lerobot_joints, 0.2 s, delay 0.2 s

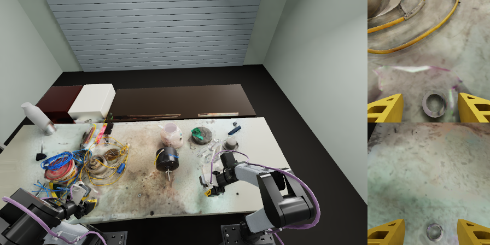R joints 10 87 32 -28 -45 -86, 199 -156 35, -3 71 -70, 99 13 8, 44. L joints 62 90 28 -33 45 97, 185 408 14, 60 -38 -71, -55 -84 -1, 47. Camera -88 -46 847, 67 -2 -75, -5 -100 -1
{"right_j1.pos": 10.1, "right_j2.pos": 87.2, "right_j3.pos": 32.4, "right_j4.pos": -27.6, "right_j5.pos": -44.9, "right_j6.pos": -86.2, "right_grip.pos": 47, "left_j1.pos": 61.5, "left_j2.pos": 89.7, "left_j3.pos": 28.1, "left_j4.pos": -32.6, "left_j5.pos": 44.9, "left_j6.pos": 96.9, "left_grip.pos": 50}

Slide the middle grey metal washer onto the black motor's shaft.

{"right_j1.pos": 10.1, "right_j2.pos": 87.2, "right_j3.pos": 32.4, "right_j4.pos": -27.3, "right_j5.pos": -44.8, "right_j6.pos": -86.3, "right_grip.pos": 48, "left_j1.pos": 61.3, "left_j2.pos": 90.5, "left_j3.pos": 28.0, "left_j4.pos": -32.6, "left_j5.pos": 44.6, "left_j6.pos": 96.8, "left_grip.pos": 47}
